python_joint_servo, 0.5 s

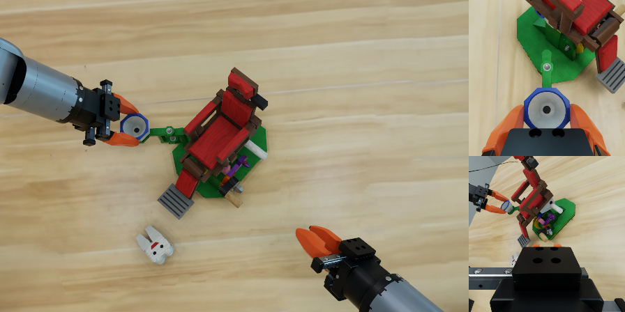R joints 81 82 -39 3 -37 72, 197 -104 187, 67 45 -58, 11 -84 -52, 18. L joints -18 121 -100 57 -29 70, 399 149 124, -1 -51 -86, -100 2 0, 46. Camera 138 1 756, 30 -2 -95, -8 -100 0
right.servo_j([1.410, 1.434, -0.674, 0.052, -0.639, 1.254])
right.gripper.move(0.018)
left.servo_j([-0.314, 2.120, -1.740, 0.999, -0.500, 1.219])
left.gripper.move(0.046)

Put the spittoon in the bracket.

right.gripper.move(0.019)
left.servo_j([-0.315, 2.123, -1.724, 0.981, -0.500, 1.220])
left.gripper.move(0.032)
